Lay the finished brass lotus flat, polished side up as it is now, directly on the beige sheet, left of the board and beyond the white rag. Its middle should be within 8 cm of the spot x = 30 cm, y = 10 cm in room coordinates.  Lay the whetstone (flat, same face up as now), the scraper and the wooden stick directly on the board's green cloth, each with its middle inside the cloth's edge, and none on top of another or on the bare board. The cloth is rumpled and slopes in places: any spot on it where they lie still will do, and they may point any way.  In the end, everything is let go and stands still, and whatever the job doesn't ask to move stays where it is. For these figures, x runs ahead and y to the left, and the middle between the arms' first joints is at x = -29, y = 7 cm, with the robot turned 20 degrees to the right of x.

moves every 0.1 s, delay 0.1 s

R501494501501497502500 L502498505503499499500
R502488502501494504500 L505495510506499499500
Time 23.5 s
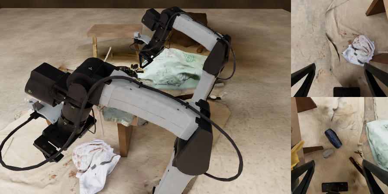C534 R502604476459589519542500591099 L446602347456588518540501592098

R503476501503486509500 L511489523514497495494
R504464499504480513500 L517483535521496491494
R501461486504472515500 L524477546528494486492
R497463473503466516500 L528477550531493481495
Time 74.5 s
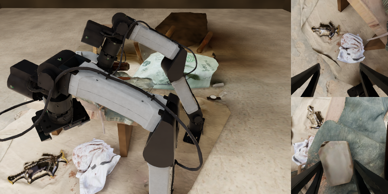C534 R453600424454588507491488599063 L442603362475590536580499560079

R486492503501502505490
R491494503500502504490
R496496503500502503490
R496497503500502503490
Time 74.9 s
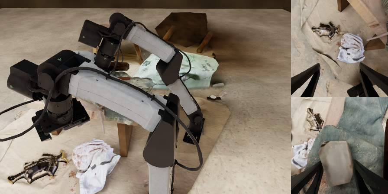C534 R450600424452588508492487599063 L442603362475590536580499560079

R496497502500501503517
R496496503500501503517
R496496502500501503514
R498494502499501503500
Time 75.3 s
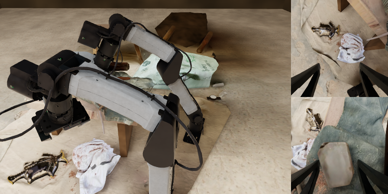C534 R450600424452587509492486599078 L442603362475590536580499560079

R500495502
R501496502
R505487502499501504500
R508473501498501509500
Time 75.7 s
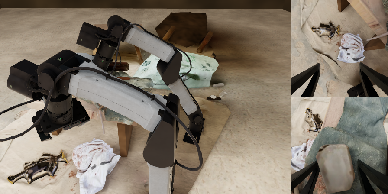C534 R448602424452587509493486599078 L442603362475590536580499560079

R522459503496502513507
R535449505494503516507
R549449508491504517511
R554452509490505517507
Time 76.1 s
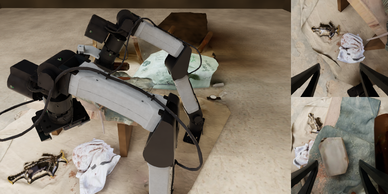C534 R455594426445583508496488599086 L442603362475590536580499560079

R548463507490505514509
R538471504490504511505
R524483501492503507505
R516492500493502504500
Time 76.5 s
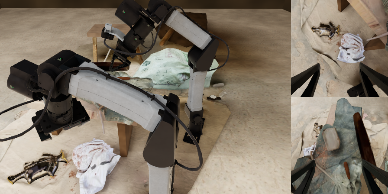C534 R472581429434575505503495600096 L442603362475590536580499560079

R508496498495501502500
R504496497496500502500
R502496497497499502500
R502496497497499502500
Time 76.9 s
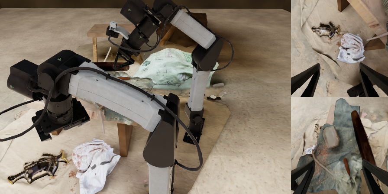C534 R474580430433574504505498600098 L442603362475590536580499560079

R502496497498499502500
R503495497498499502500
R503496498
R502497498
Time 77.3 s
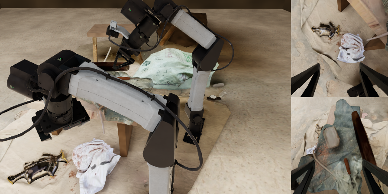C534 R475580429433574503505500600098 L442603362475590536580499560079

hold
hold
hold
hold
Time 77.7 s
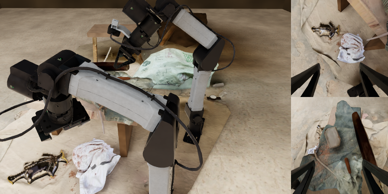C534 R475579429432573502504501600098 L442603362475590536580499560079

hold
hold
hold
hold
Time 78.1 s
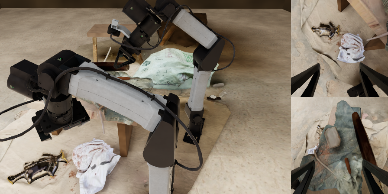C534 R475579429432573502504501600098 L442603362475590536580499560079

hold
hold
hold
hold
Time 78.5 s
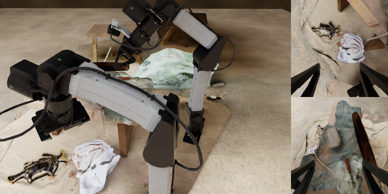C534 R475579429432573502504501600098 L442603362475590536580499560079

hold
hold
hold
hold
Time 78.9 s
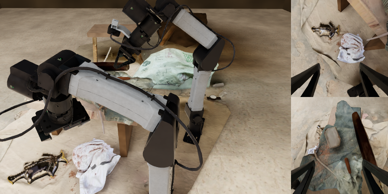C534 R475579429432573502504501600098 L442603362475590536580499560079

done
